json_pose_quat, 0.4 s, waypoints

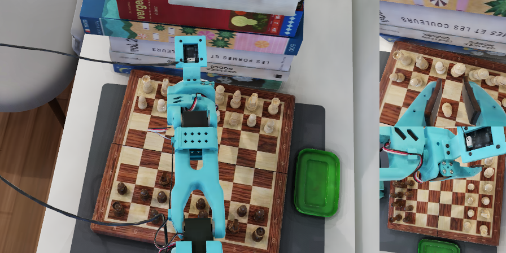R 289 29 125, 70 9 -71, 14 -99 1, 15. Camera -83 12 831, 39 3 -92, 12 -99 2
{"arm": {"position": [0.289, 0.029, 0.125], "rotation": [0.022, -0.922, -0.068, -0.380], "gripper": 0.015}}

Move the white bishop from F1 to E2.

{"arm": {"position": [0.305, 0.046, 0.096], "rotation": [0.032, -0.921, -0.087, -0.378], "gripper": 0.013}}
